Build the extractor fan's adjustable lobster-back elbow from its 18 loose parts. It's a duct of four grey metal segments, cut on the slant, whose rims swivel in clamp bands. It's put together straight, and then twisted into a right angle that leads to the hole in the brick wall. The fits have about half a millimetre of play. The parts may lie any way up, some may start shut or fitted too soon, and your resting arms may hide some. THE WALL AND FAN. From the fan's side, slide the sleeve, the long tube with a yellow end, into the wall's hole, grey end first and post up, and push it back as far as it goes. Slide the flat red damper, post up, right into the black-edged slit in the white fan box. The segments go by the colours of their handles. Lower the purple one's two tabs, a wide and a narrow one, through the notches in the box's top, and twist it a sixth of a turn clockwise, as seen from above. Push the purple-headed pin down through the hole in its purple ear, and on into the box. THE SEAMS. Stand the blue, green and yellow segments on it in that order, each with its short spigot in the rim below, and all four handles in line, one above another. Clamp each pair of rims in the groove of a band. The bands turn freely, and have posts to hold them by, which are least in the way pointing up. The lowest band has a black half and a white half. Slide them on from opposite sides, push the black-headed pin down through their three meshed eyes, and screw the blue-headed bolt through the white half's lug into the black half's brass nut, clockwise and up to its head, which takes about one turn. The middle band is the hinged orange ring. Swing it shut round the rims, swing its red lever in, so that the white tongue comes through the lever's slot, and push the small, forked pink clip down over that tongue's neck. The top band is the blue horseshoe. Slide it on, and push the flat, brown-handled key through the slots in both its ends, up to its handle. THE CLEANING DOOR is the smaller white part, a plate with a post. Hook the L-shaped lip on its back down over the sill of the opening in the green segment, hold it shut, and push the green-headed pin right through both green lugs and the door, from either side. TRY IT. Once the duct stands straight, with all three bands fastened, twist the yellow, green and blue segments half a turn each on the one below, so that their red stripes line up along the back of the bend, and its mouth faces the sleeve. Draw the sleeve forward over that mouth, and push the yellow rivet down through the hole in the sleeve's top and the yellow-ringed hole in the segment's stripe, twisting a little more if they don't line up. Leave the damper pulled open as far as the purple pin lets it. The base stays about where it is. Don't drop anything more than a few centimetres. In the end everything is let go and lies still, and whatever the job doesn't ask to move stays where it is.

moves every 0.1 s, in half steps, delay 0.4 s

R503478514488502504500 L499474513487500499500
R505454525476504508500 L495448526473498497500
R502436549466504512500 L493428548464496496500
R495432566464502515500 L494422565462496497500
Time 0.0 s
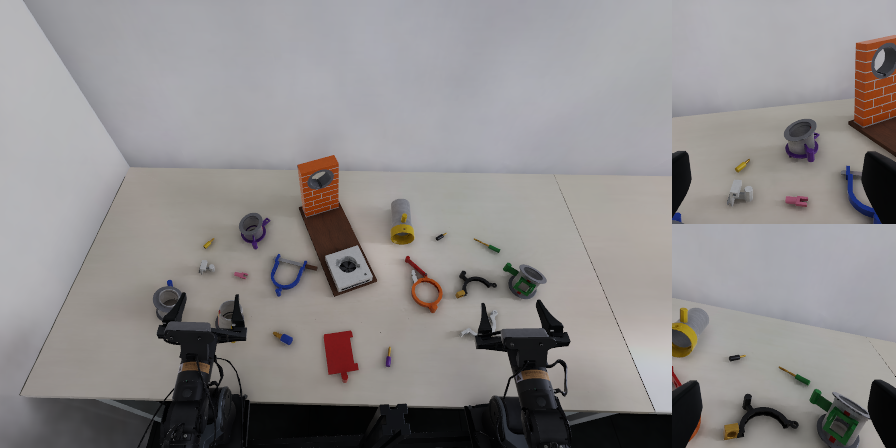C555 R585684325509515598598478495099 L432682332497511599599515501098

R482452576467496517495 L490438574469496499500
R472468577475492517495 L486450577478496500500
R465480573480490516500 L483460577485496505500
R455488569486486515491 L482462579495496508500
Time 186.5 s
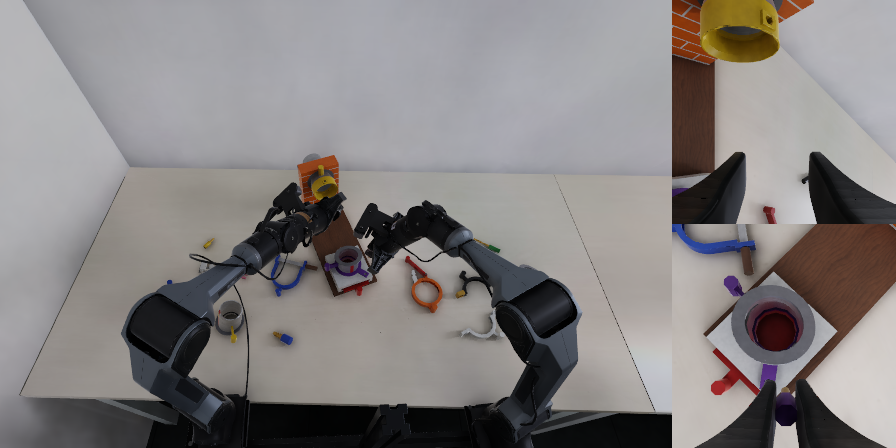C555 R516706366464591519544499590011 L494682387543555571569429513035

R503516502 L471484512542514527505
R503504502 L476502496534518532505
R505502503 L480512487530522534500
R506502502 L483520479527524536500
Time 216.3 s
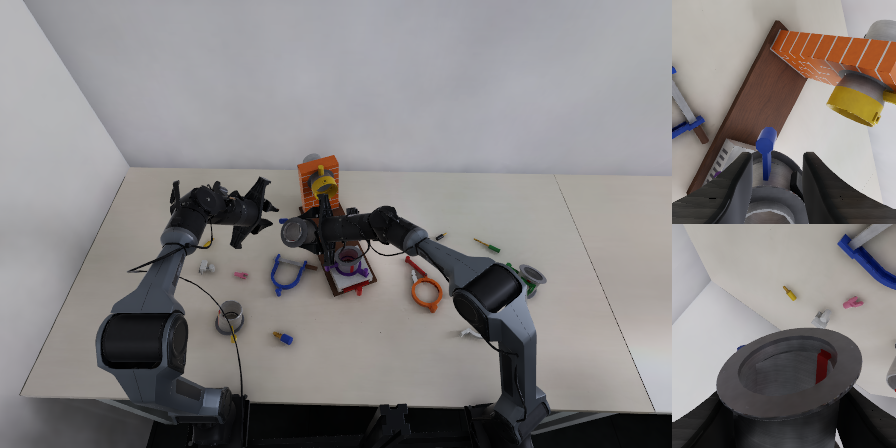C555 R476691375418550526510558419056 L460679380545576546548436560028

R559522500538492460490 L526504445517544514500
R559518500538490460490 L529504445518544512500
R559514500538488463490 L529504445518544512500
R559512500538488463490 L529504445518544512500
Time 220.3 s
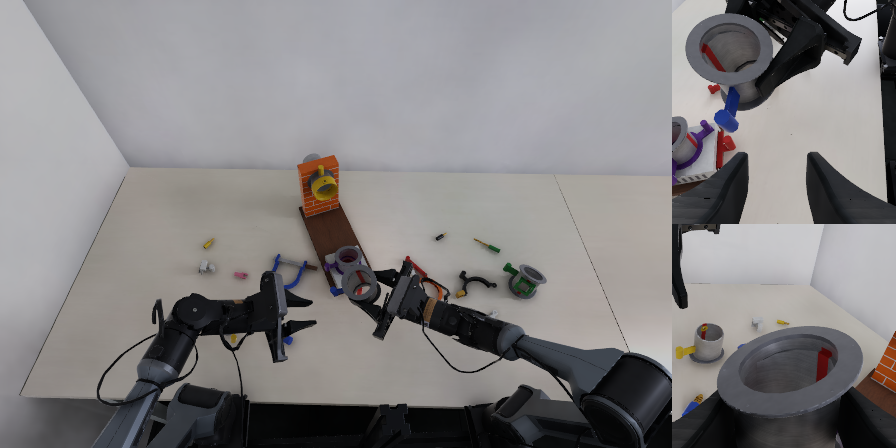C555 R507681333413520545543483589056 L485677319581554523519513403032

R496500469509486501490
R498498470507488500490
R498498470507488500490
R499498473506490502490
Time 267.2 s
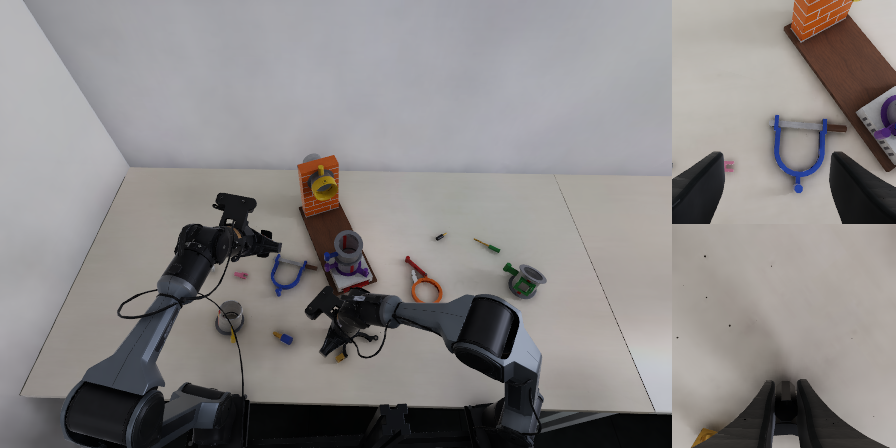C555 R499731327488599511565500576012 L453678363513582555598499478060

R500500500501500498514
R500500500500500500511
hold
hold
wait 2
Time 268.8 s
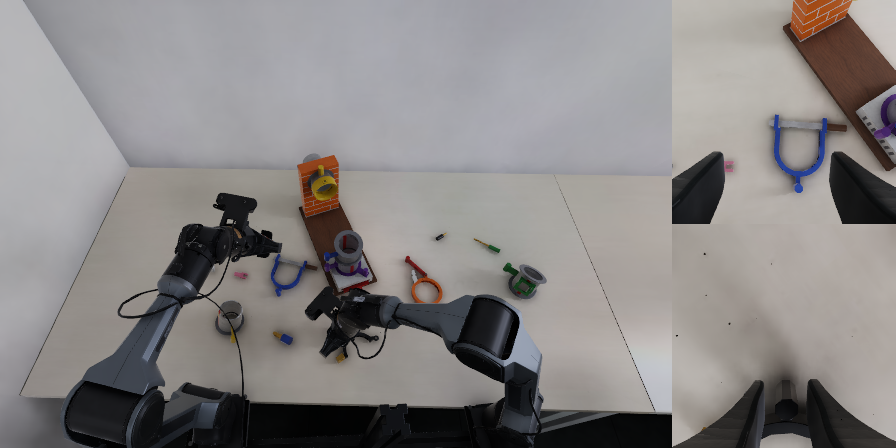C555 R500727326487599512565499576024 L455680363516583553596500472060

R528440549519510526509 L549538479497532501500
R533440552520510527508 L553540477497534501500
R528448545520510525500 L546536480497530501500
R533444545521510526508 L547536476497532501495
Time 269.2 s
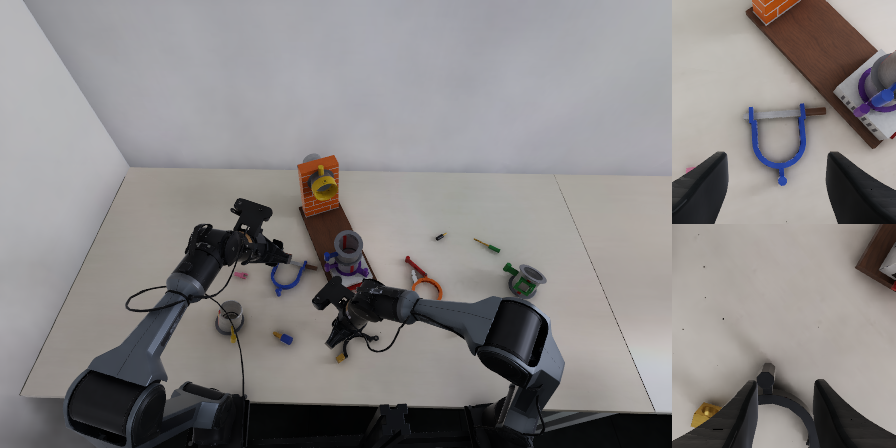C555 R503719331480597516567501574033 L461685360522585548591499459055

R539440547524510525508 L549540472497534501495
R537444543522510521505 L545536474499530502500
R540442541525510521509 L546538470499532502500
R547440542528512523508 L548540467499534502500
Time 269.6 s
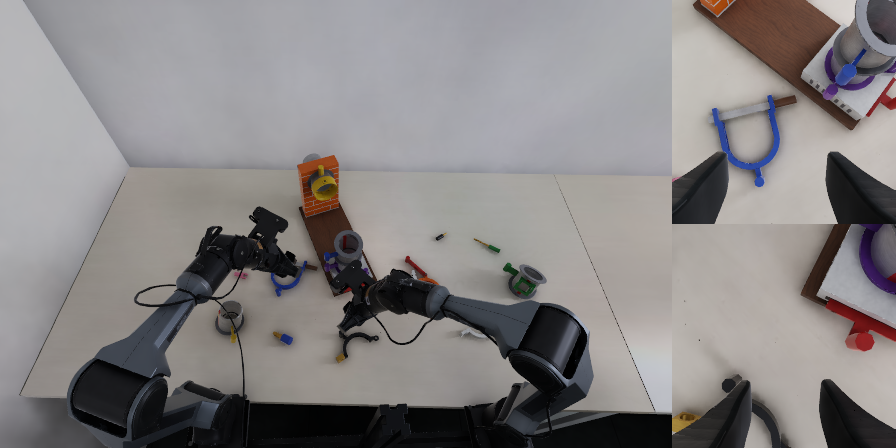C555 R508712338469591527571503571044 L468690357530586542583498445053

R543446537526512519500 L541536470499530502500
R545446534527512517506 L546540463500534500494
R549444532527512517506 L550546456500538500494
R537456524520508513500 L553552448500544500494
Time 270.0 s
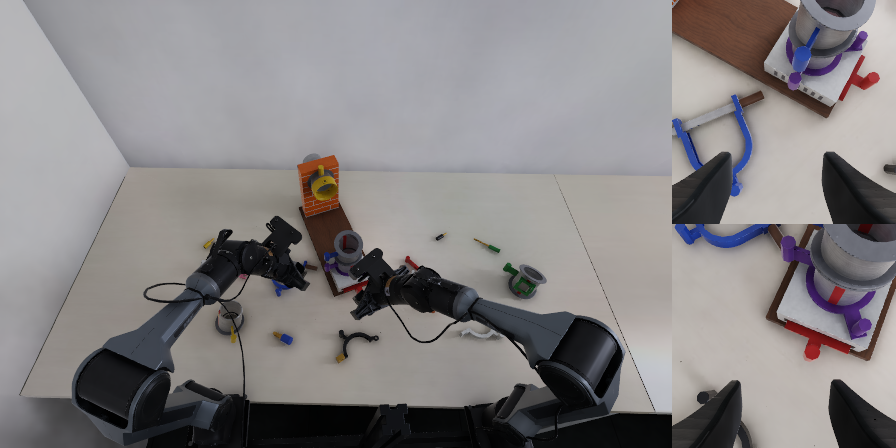C555 R515704344461583540574503567055 L476696353536587535572498430051

R518472516513504509500 L553556444500546500500
R505482508507502504500 L549556439502546501495
R502488504505502503500 L545554438502544501500
R502488504505502503500 L528538456502530501500
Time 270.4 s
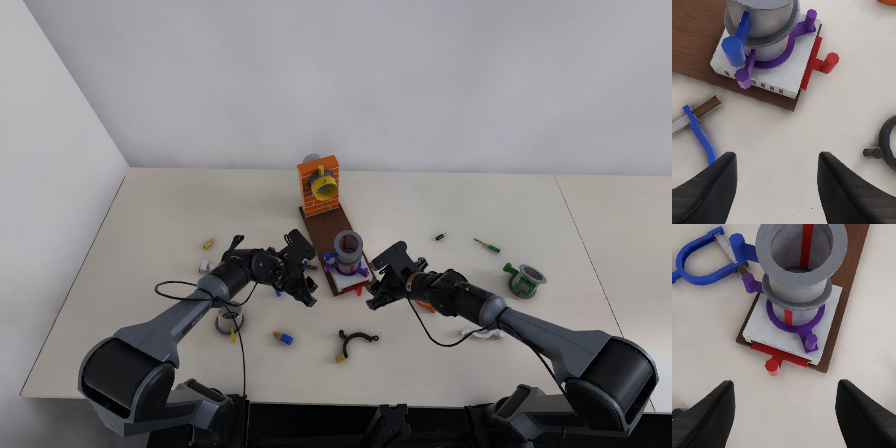C555 R522697349457574552578502562060 L483702346542587526556497417044

R502488504 L522534459502528501500
R502490504 L519534460502526501500
R502494504 L518536457503526502500
L514530464502520501500
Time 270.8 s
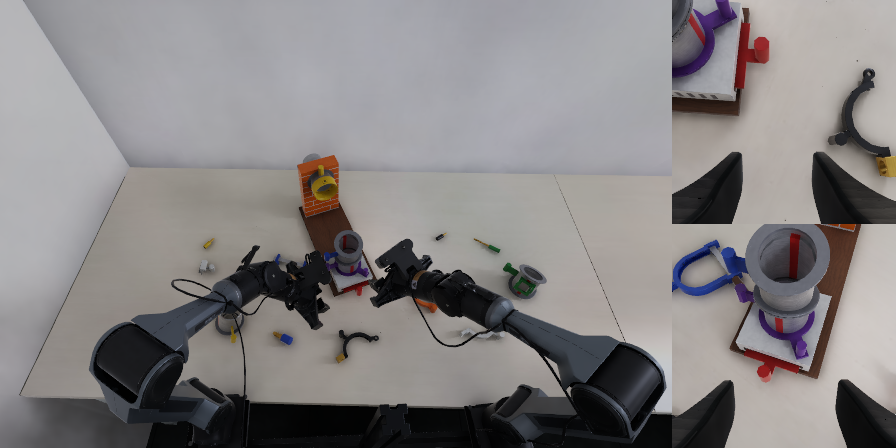C555 R523696349456573553578502562060 L491710337548587515534497406039

L510524470502516501493
L507522474502514501493
L505522474501512503500
L504520476501512503500
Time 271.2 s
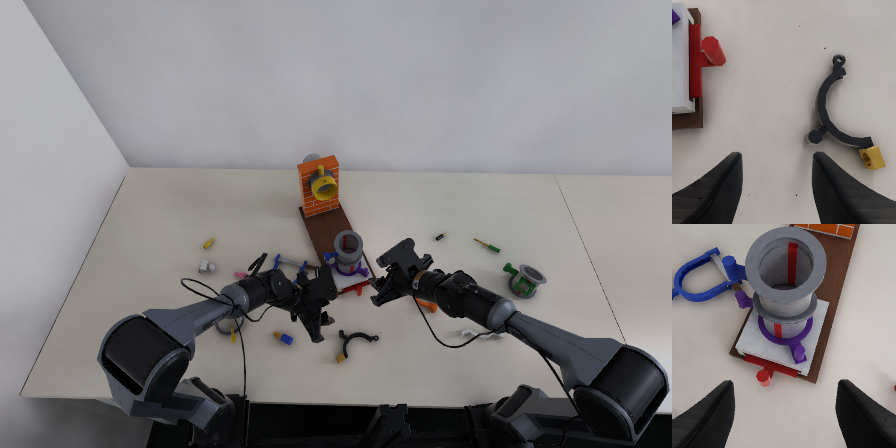C555 R523695349456571554579502562060 L494714332549586510522499402039

L504520476501510503500
L501520477499510502500
L501520477499510502500
L501516479499508502500
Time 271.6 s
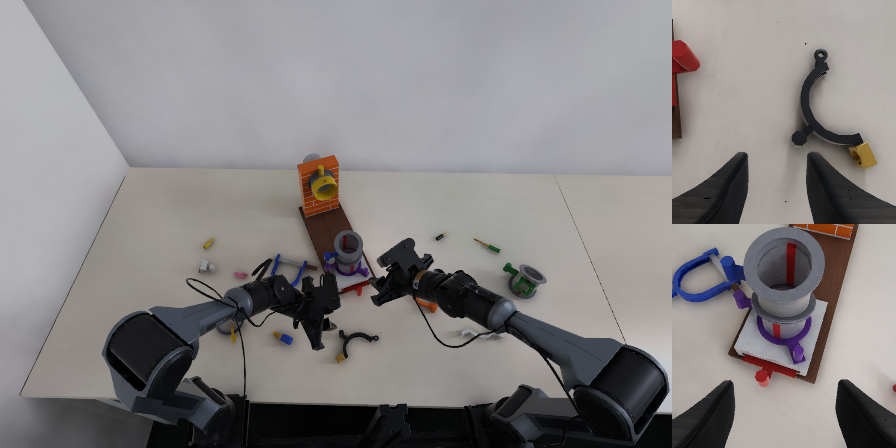C555 R523695350456571554579502562060 L495716330550586508516500401033

L501512484499506502500
L499508487
L498508489
L498508489
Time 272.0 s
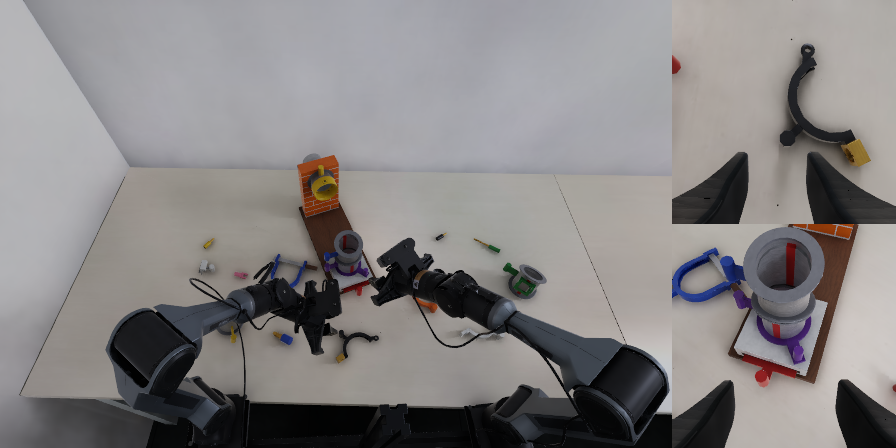C555 R523695350456571554579502562060 L496718327550586506510500401033

L498508489
L497506491
L498504496
hold
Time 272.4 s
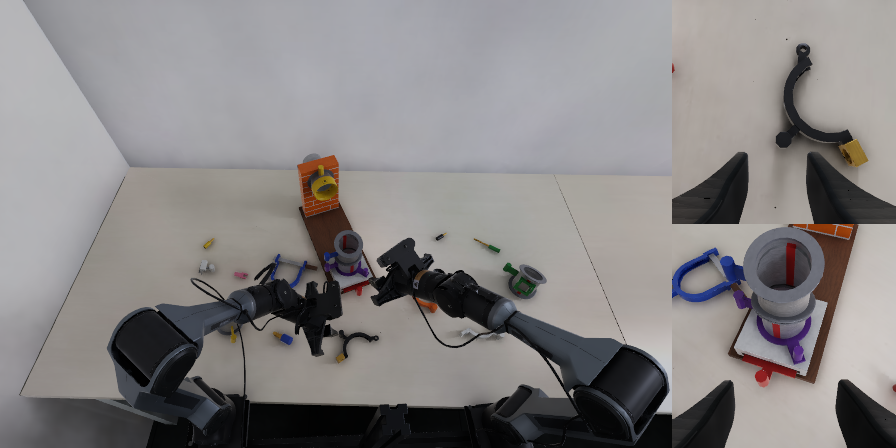C555 R523695350456571554579502562060 L496718327550586505510501400033

hold
hold
L511516502502500501495
L519528503501500503495
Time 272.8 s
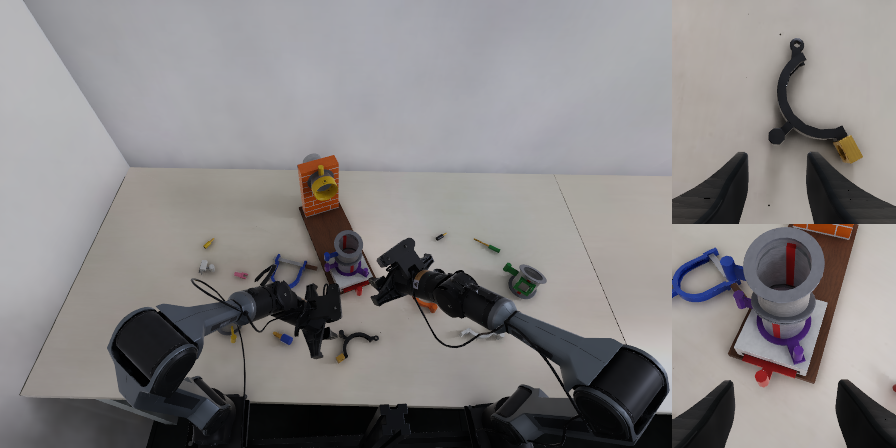C555 R523695350456571554579502562060 L495719326550587505509500400033

L519528503
L518524505
L517520506
L516516508
L515510507
L513508506
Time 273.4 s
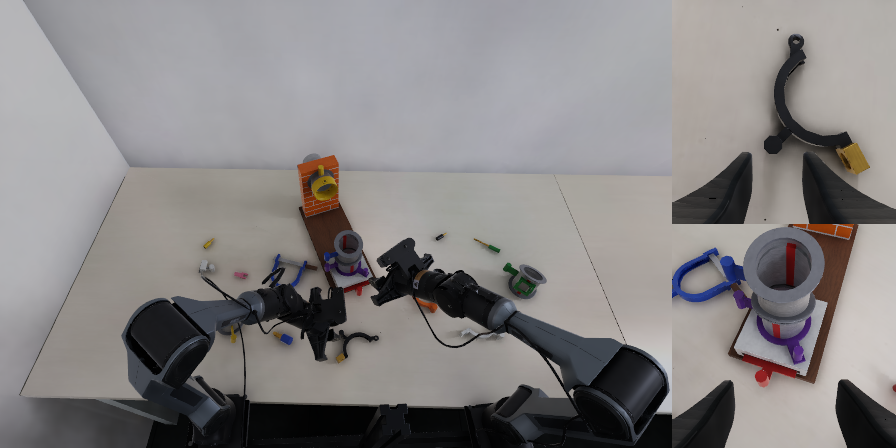C555 R523695350456571554579502562060 L498724326548588504509500400028

L513508506
L515510507
L515510507
L513506506
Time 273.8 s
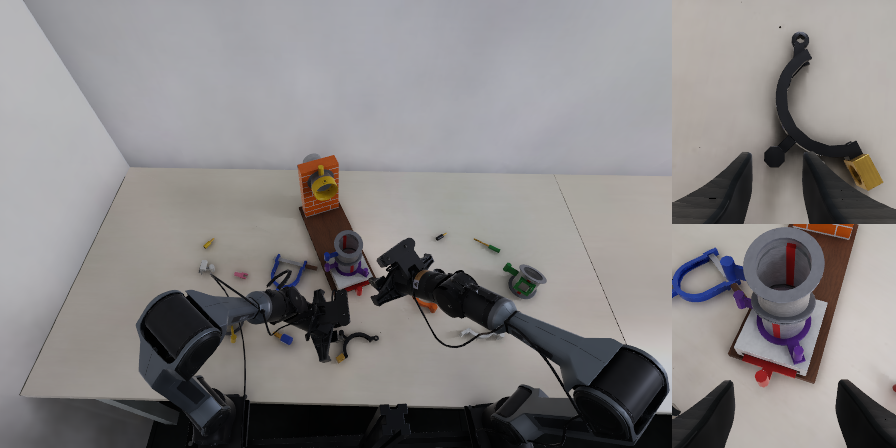C555 R523695350456571554579502562060 L499727326548588505510500400028

L512498508
L509496508
L507494507
L507494507
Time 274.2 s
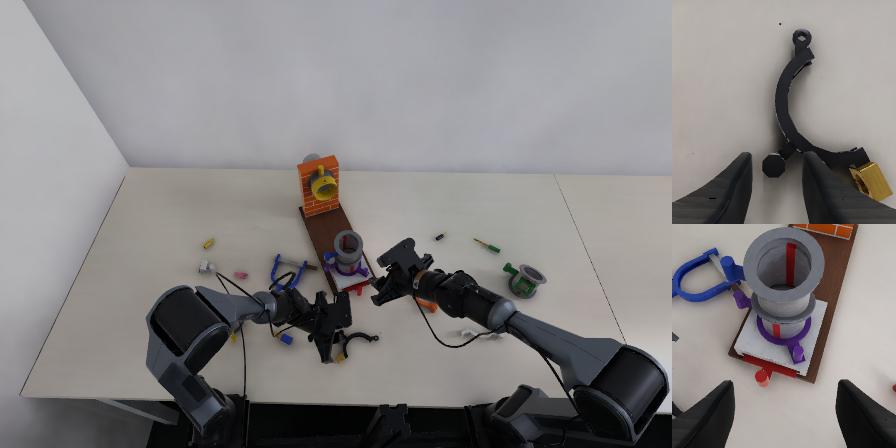C555 R523695350456571554579502562060 L500730326547588505510500400028

L507494507
L506494506
L505496503
hold
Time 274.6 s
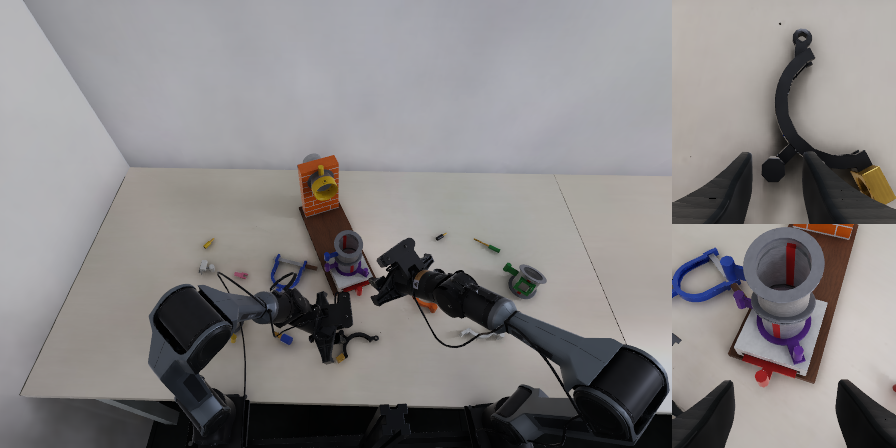C555 R523695350456571554579502562060 L501730326547588505510500400028

hold
hold
hold
L498500499500500500477
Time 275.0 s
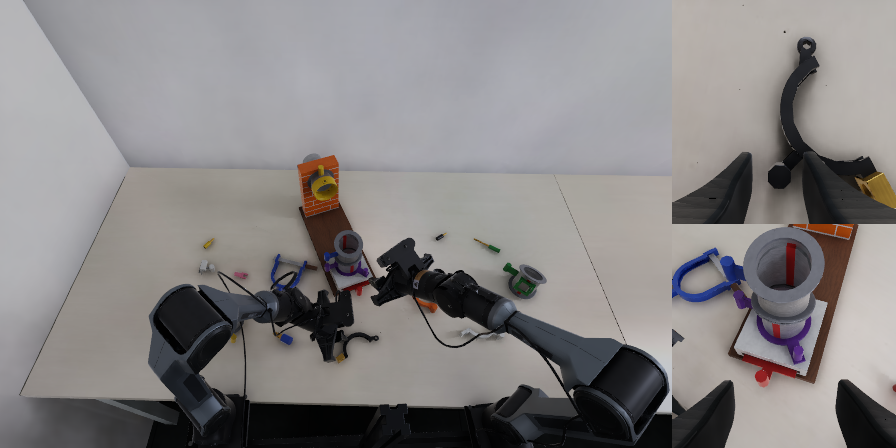C555 R523695350456571554579502562060 L501729327548587506510501400028

L498500499500500500477
L498500499500500500491
L498500499500500500495
L500500500500500500495
L500500500500500500495
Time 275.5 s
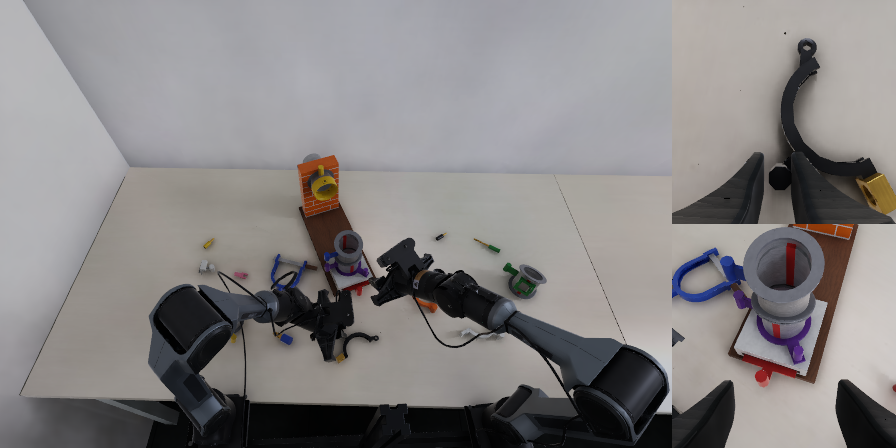C555 R523695350456571554579502562060 L501729327548587506510501400011

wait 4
L498468503499498497490
L496436507
L483402520501494491490
L468386531500494488490
L450384537501492487490
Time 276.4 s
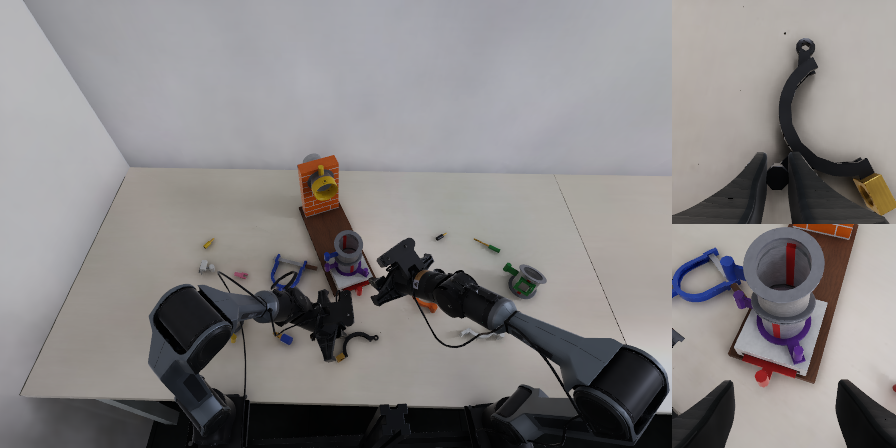C555 R523695350456571554579502562060 L501729327548587506510501401011

L438386534503492488490
L430392531505490492490
L424394532505490496490
L427400546507488500490
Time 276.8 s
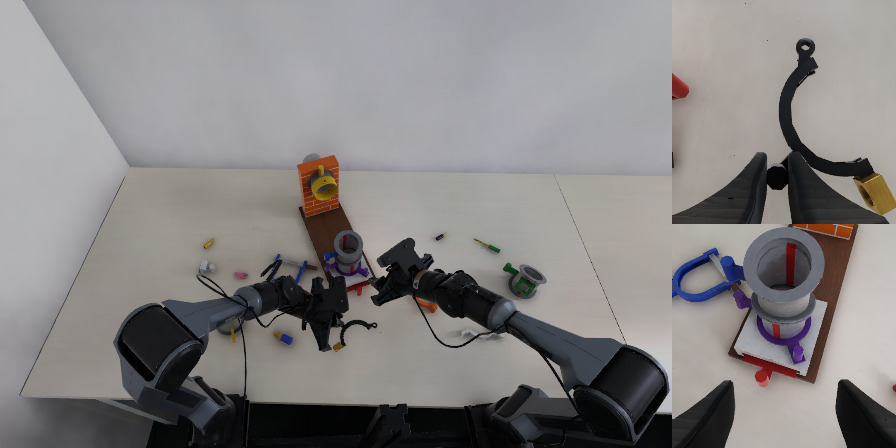C555 R523695350456571554579502562060 L496710332554584509513502401011

L430404557507488504490
L447424568504488505490
L460440569504490505490
L470456569502490504490
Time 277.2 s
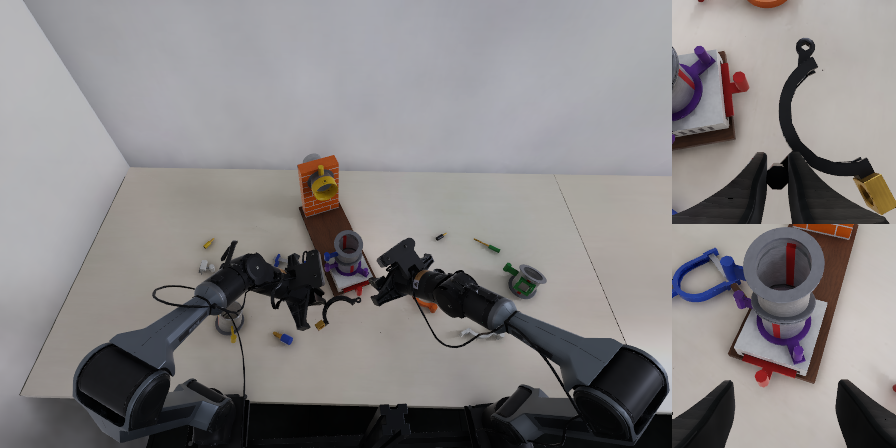C555 R523695350456571554579502562060 L485692340556581516519506402011

L477468573500492504490
L479474580500492504490
L481478581500492504490
L482486583500492504490
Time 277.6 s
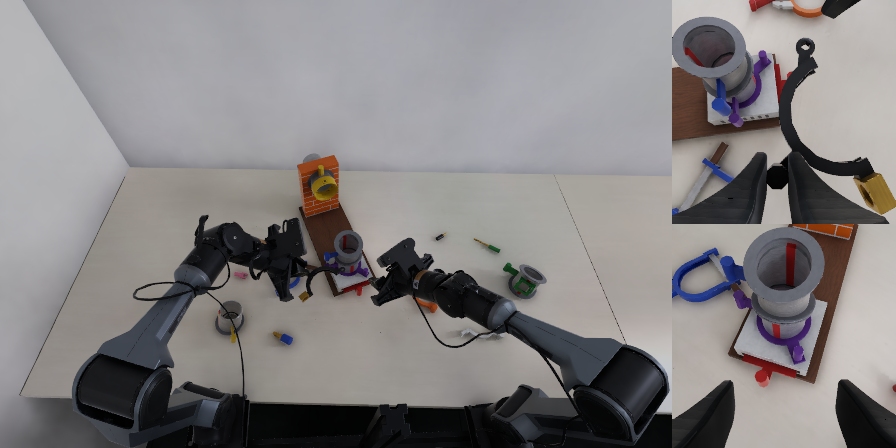C555 R523695350456571554579502562060 L480683350554582521523509403011

L481492585498490503490
L481496585498490503490
L485516578493490500490
L492532576488490500490
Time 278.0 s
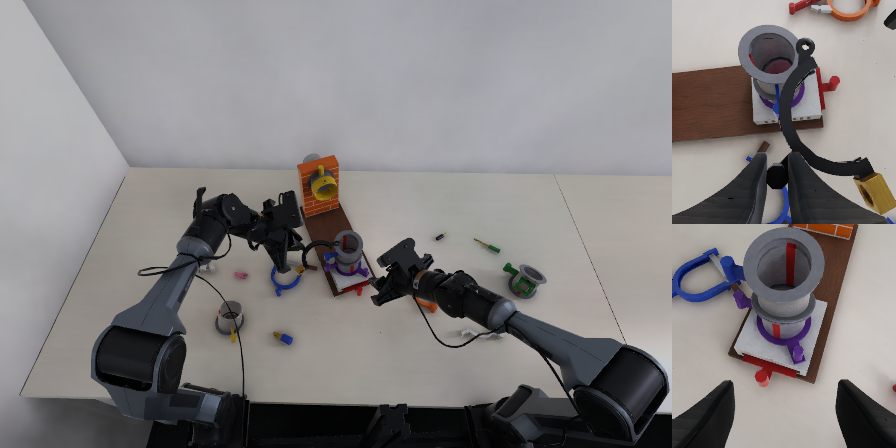C555 R523695350456571554579502562060 L477679364551583524526511404011

L496542569485490497490
L505554551482490495490
L512564536480490494490
L519570526478490493490
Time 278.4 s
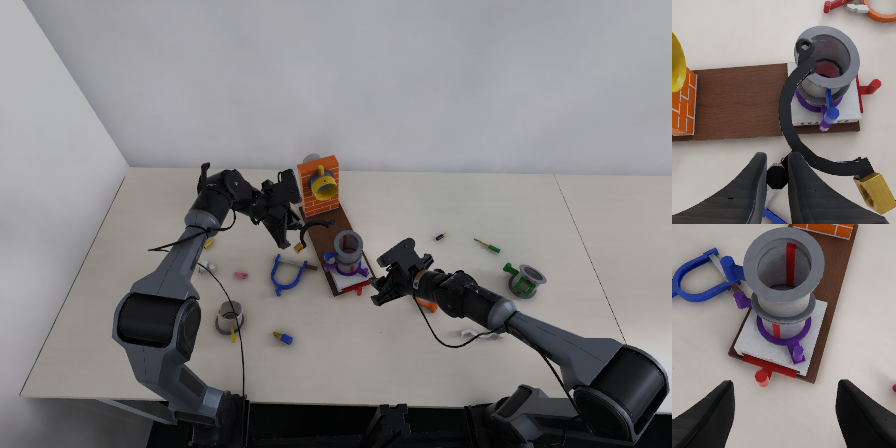C555 R523695350456571554579502562060 L476682377549584523530509405011

L524572518477490492490
L528572511477490492490
L531572508478490493490
L523544508487492494490
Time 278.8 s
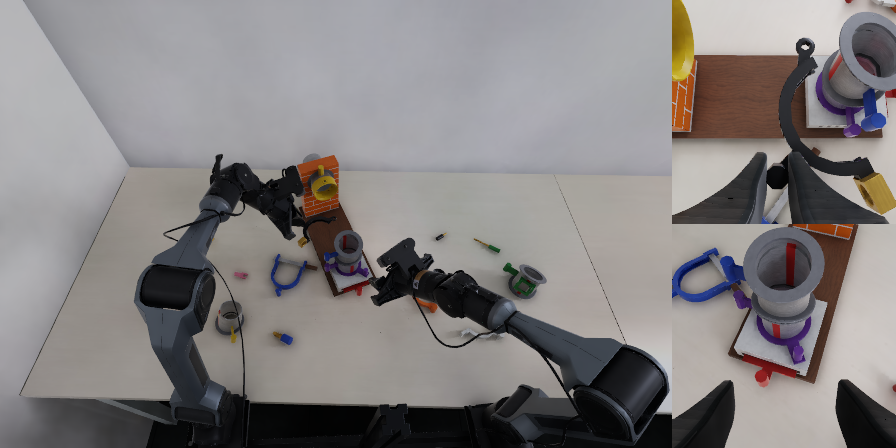C555 R523695350456571554579502562060 L477693384549586515534497406011

L523536505489492495490
L522532502489492495490
L523534501489492495490
L522532500491494496490
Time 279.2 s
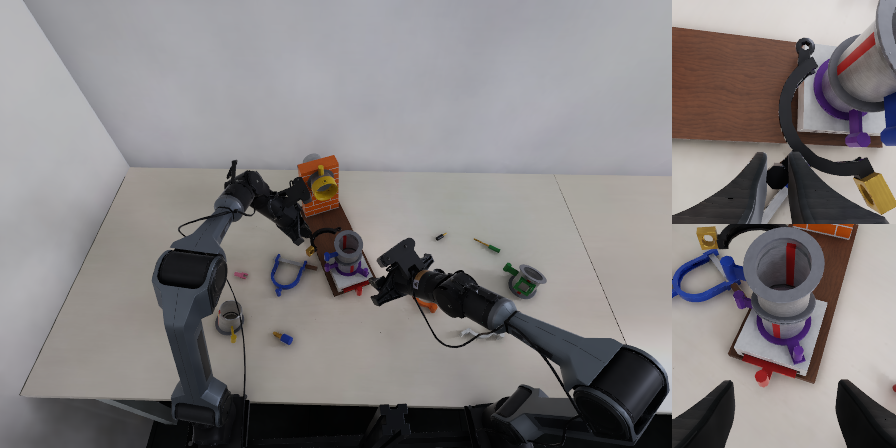C555 R523695350456571554579502562060 L481706384551586505537484409011

L516522501493494496490
L518510498495496497490
L519502493
L520498491
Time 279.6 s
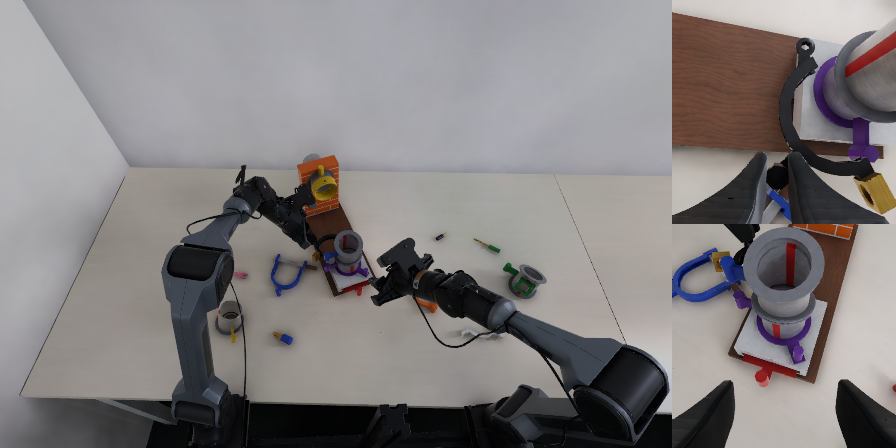C555 R523695350456571554579502562060 L483712384552586501539478411011

L519498489
L517496489
L517494489
L514490493
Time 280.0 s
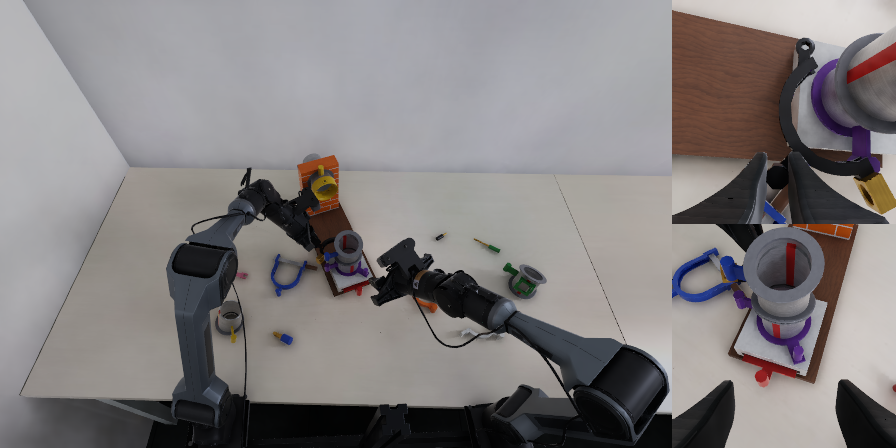C555 R523695350456571554579502562060 L486714383552585500540476411011

L509490497
L507490500
L504490500
L503490502
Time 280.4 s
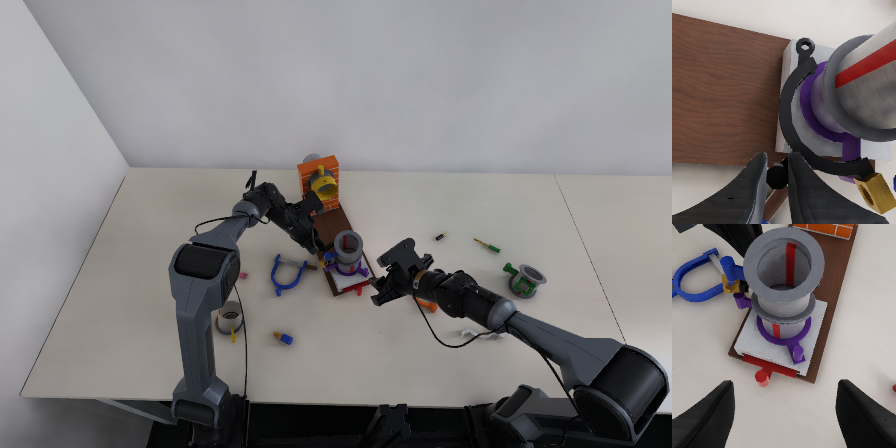C555 R523695350456571554579502562060 L488715381552586499540475412011

L503492502
L504492500
L502492501
L502494501
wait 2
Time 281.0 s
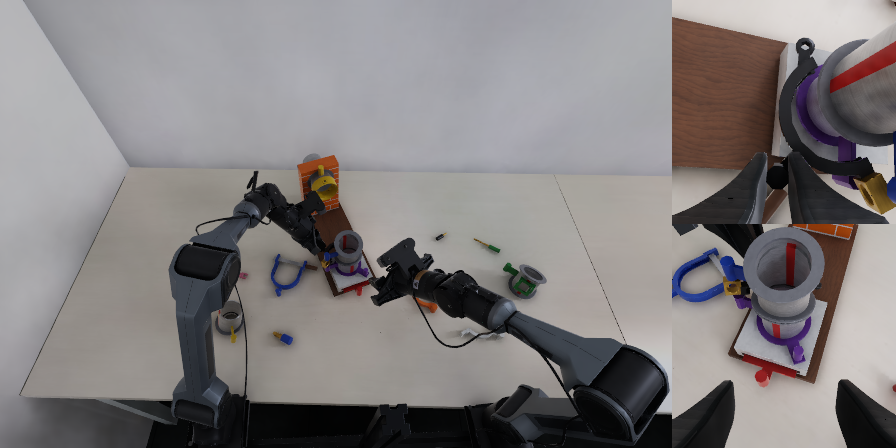C555 R523695350456571554579502562060 L488714381552585500540475412011

hold
L501500498
L505500496
L506500494
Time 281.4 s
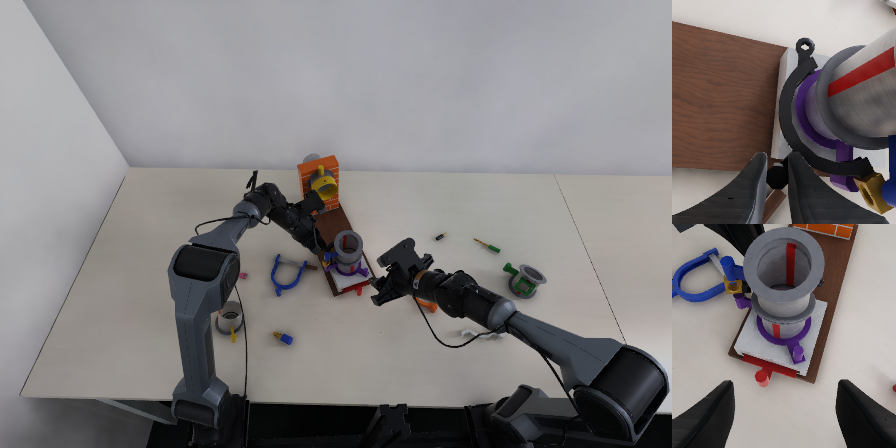C555 R523695350456571554579502562060 L489713381553585500541475412011

L508500495
L506500494
L506500494
L506500494
L506500494
L509498494
L511496490
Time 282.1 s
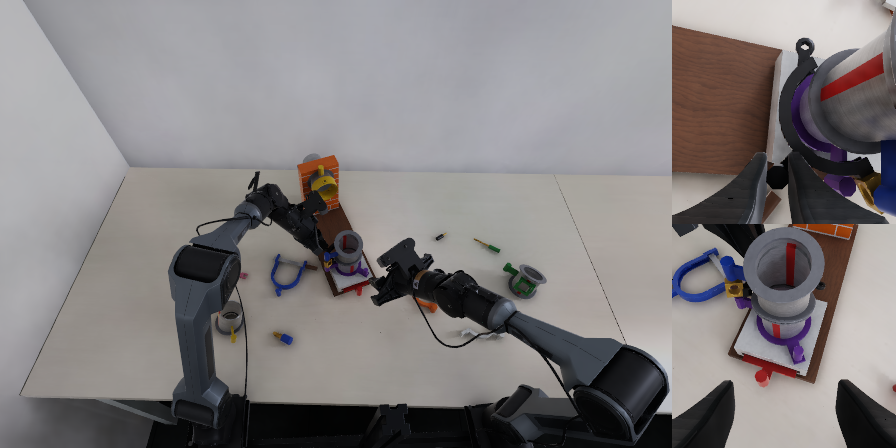C555 R523695350456571554579502562060 L490713380553585500541475412011

L510496492
L511496490
L514496490
L514496490
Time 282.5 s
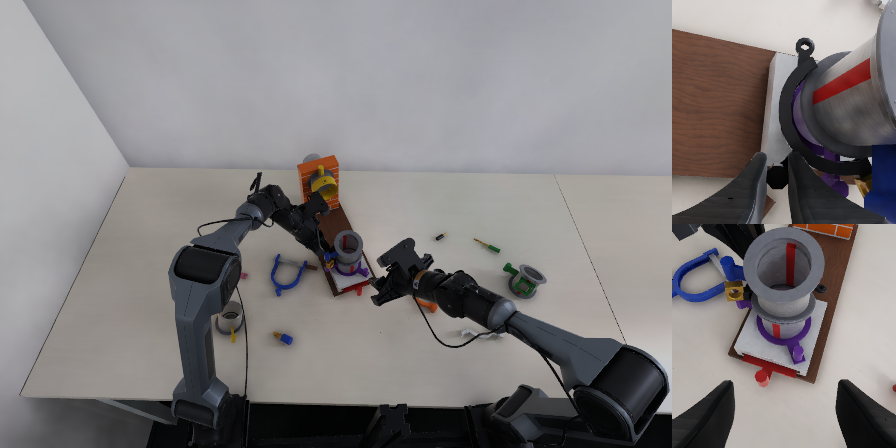C555 R523695350456571554579502562060 L491713379553585500541475412011

L510498492
L508498495
L505498496
L505498496
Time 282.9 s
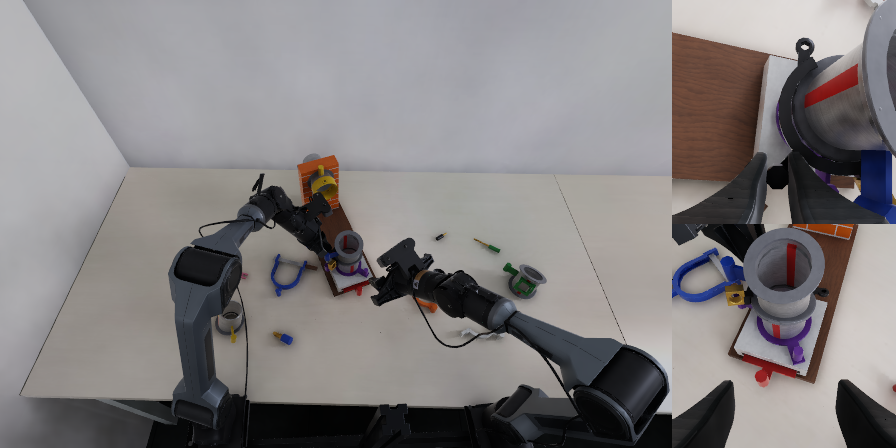C555 R523695350456571554579502562060 L493713378552585501541475412011

L505498496
L505498496
L504498498
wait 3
L500500500
hold
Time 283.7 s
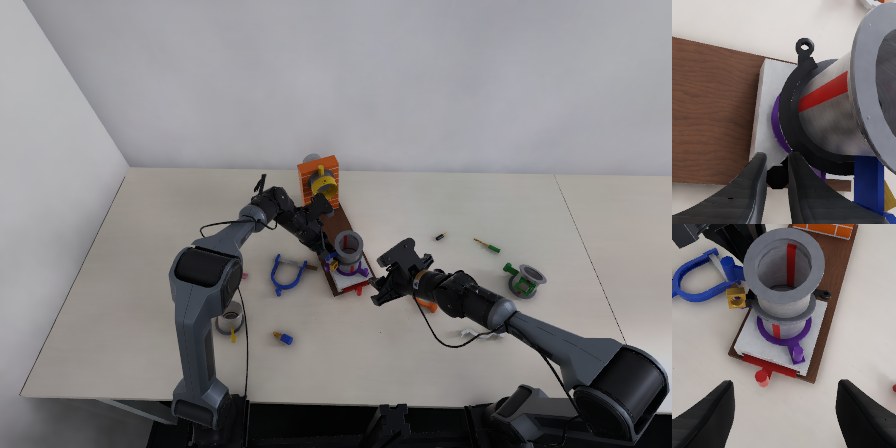C555 R523695350456571554579502562060 L493712378552585501541475412011

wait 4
R526512505493512500500
R550524511483524501500
R572534511476534501500
R582540506473536501500
R558532499477526502500
R555530495479526503500
R562532493476530504500
R574538489472536506500
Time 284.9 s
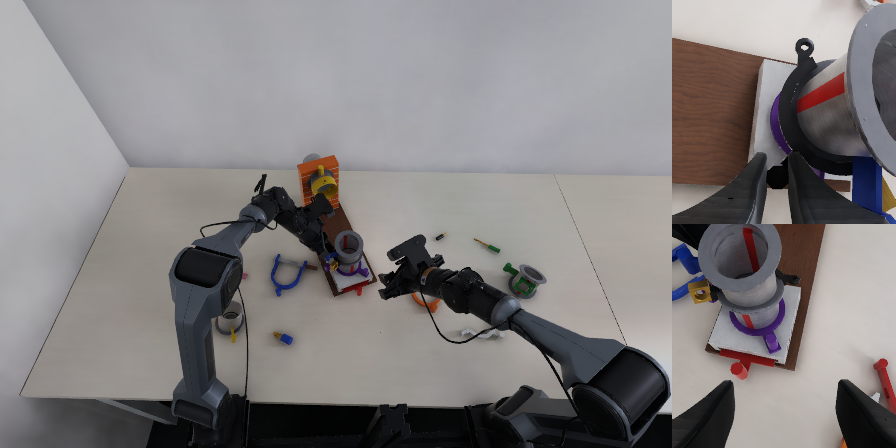C555 R533698352464576554587506549060 L493712378552585501541476412011

R576538485470540506500
R572536480470540509500
R570534476470540509500
R566534471471540512500
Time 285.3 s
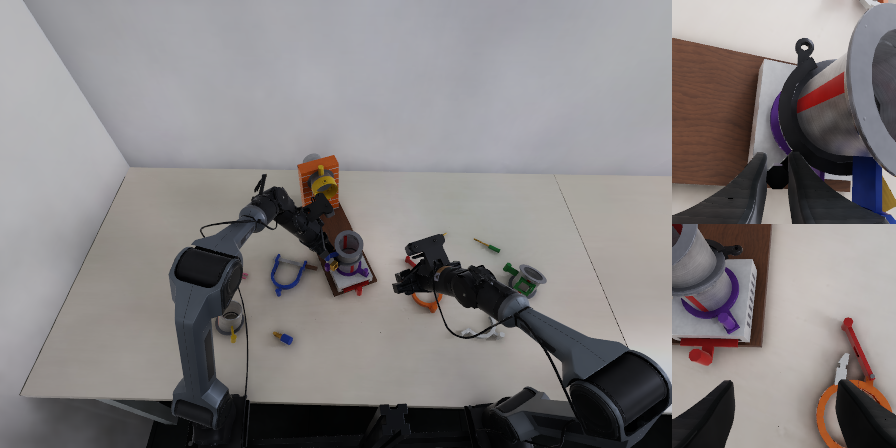C555 R543703353472581551594512532060 L493712378552585501541476412011

R563532469471540512500
R558530466472540513500
R554528464472540513500
R551528462471540515500
